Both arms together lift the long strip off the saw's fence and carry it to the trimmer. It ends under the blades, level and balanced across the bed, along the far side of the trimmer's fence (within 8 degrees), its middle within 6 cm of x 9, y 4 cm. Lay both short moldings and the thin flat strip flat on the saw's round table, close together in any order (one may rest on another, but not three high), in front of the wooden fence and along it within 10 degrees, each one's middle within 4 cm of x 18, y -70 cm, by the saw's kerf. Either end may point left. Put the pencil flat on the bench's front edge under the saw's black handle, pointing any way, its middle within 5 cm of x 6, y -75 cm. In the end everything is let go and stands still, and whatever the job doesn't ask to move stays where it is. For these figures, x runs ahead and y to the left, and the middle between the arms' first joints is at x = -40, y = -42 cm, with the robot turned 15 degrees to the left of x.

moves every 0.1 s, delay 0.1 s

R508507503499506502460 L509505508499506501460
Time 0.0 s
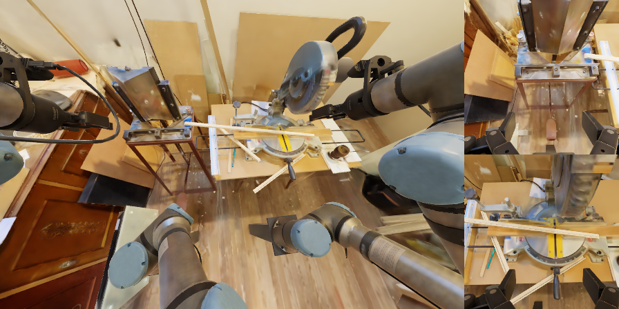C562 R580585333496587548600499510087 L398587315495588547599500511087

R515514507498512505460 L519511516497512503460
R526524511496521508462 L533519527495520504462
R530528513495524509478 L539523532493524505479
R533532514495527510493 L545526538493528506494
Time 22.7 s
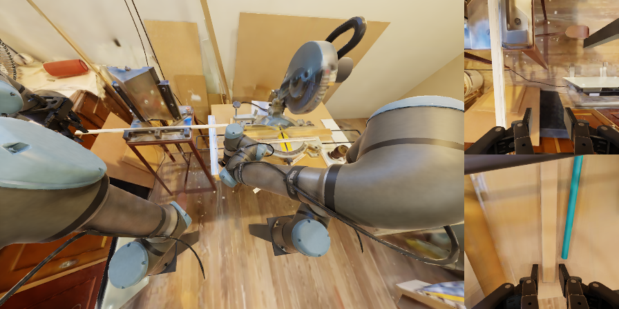C562 R503689323499599486600500496030 L338631335506600500510500401046

R500501500501500500469
R500500500500500500471
R499499501500500500484
R500500500500500500484
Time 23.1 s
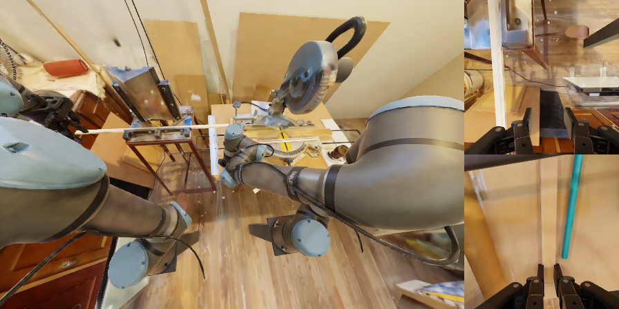C562 R503689323499599486600500496016 L338631335506600500510500401046

R500501500500500500484
hold
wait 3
R500493492
R500486485500501501490
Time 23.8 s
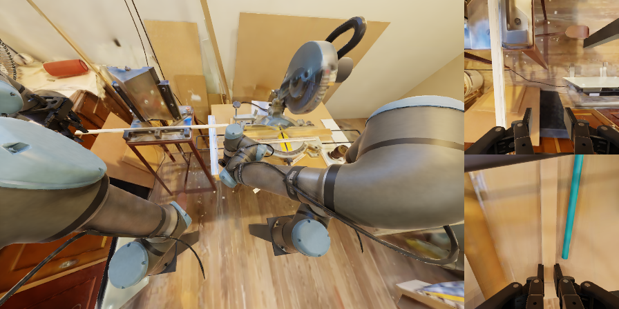C562 R503689323499599486600500496016 L338631335506600500510500401046

R497481464500503501490
R494482449500505502490
R489486436500507502490
R485490436499507502490
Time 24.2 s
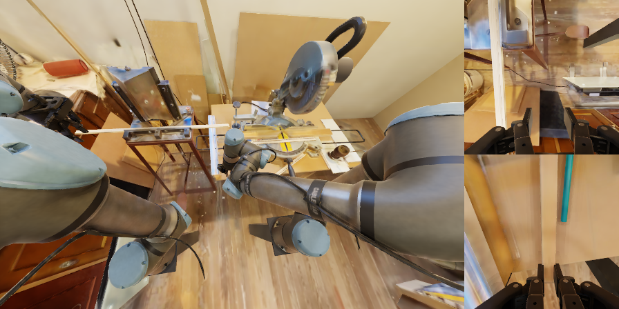C562 R501683309497599486600502492016 L338631335506600500510500401046

R480494434499508501490
R478495433500509501490
R477497433501510501490
R477497436501510501490
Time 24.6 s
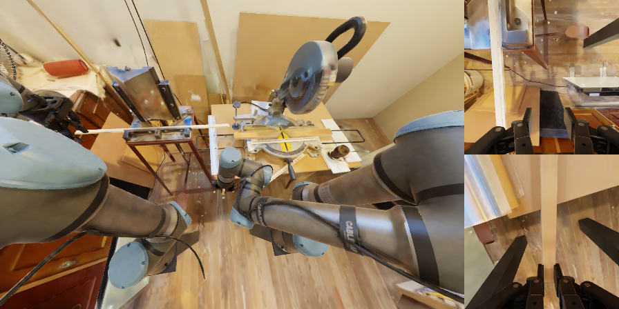C562 R494681285494599486598503481016 L338631335506600500510500401046

R475497437499511500490
R475495436499512501490
R475492438499513500490
R477490440499513501490
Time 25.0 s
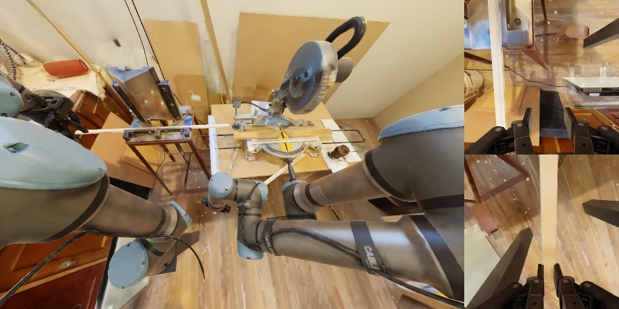C562 R484679262492599486595503468016 L338631335506600500510500401046

R484486459500514500490
R492484474501515500490
R507480502502517498490
R516479517502518498490
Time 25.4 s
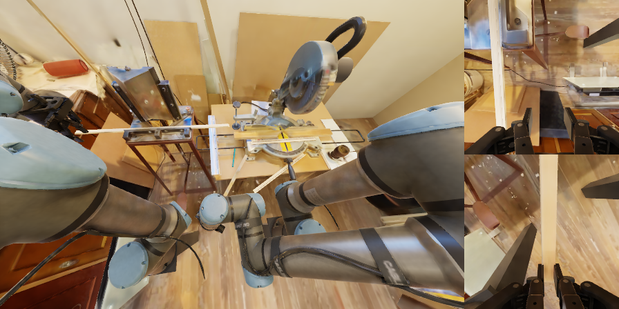C562 R480675249490599488587503451016 L338631335506600500510500401046

R527478540502518498490
R531479550502518499490
R537483561501518499490
R537486563500518500490
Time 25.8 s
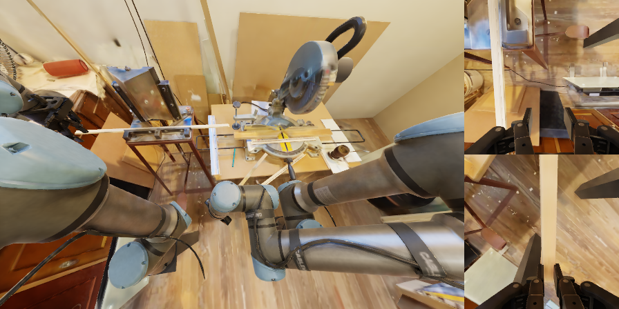C562 R489667262490599493574502433016 L338631335506600500510500401046

R538490565499516501490
R538491565498515502490
R537492565498515502490
R537491566499515501490
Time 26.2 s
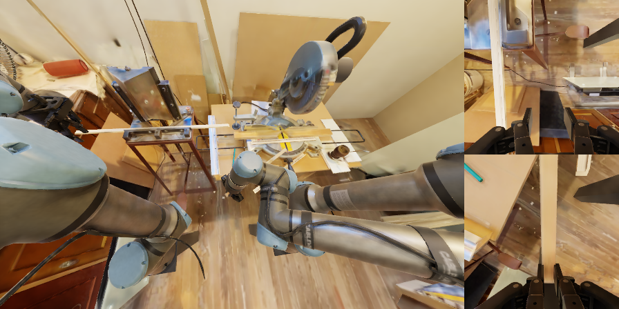C562 R503663286488599494558502419016 L338631335506600500510500401046

R536491565499515500490
R537490566499515500490
R537490565499515500490
R537490565499515500490
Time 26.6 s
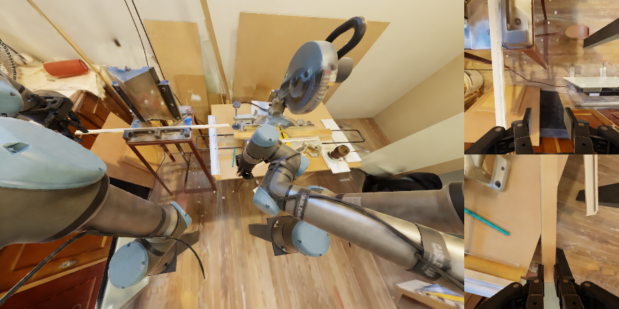C562 R517660309486599495542501409016 L338631335506600500510500401046

R536491565499514500490
R536492566499515500490
R536498565500514499490
R535502563500514499490
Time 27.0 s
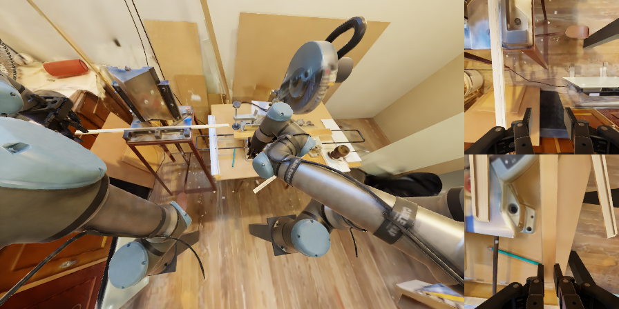C562 R530657333486599497524500403016 L338631335506600500510500401046

R528512549500511499490
R520517536500508500490
R510522518500504500490
R506521511
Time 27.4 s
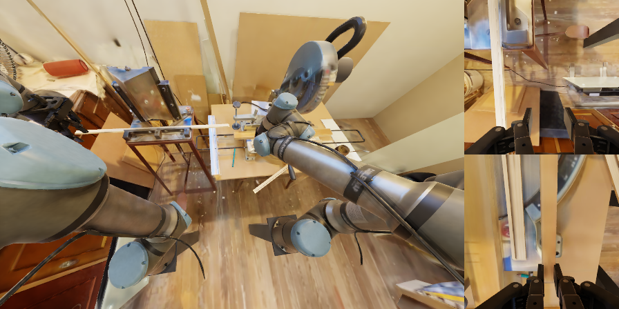C562 R540661350486599498511500401016 L338631335506600500510500401046

R502520503
R501519501
R500512499
R500506499
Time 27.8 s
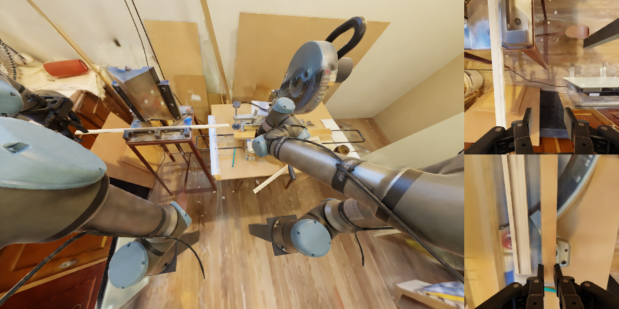C562 R541668352486599499511500401016 L338631335506600500510500401046

R500502499500500500514
R500501500500500500512
R500501500500500500512
hold
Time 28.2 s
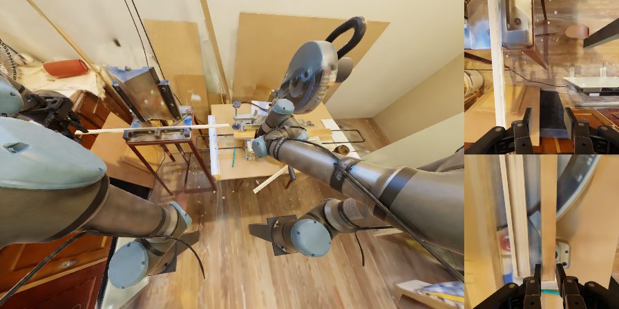C562 R541669351486599499511500401025 L338631335506600500510500401046

hold
hold
R501490499
R503480499
R503469494501499498500
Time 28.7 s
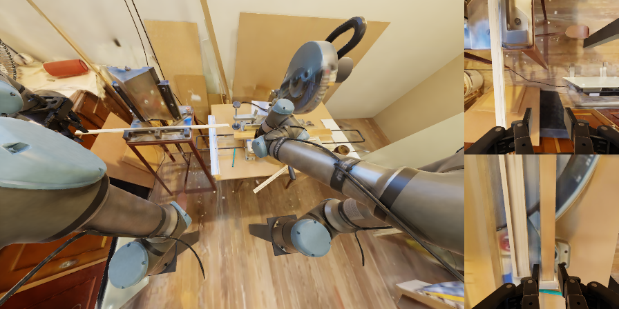C562 R541667351486599498511500401028 L338631335506600500510500401046

R503467489502498496500
R500474474504495490509
R497483464506493486509
R493497447508489480508
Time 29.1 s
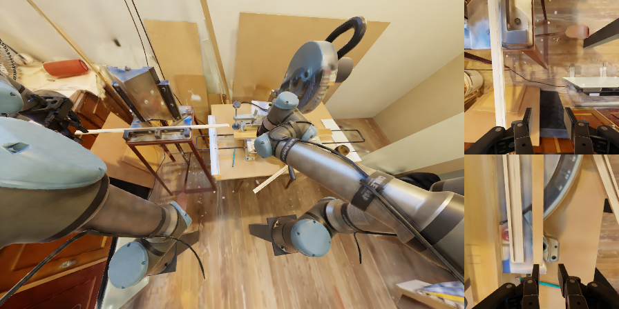C562 R542657345494600501514502401032 L338631335506600500510500401046

R491505439509488478500
R490513433510487476500
R490516434510487476500
R490520435510487476500
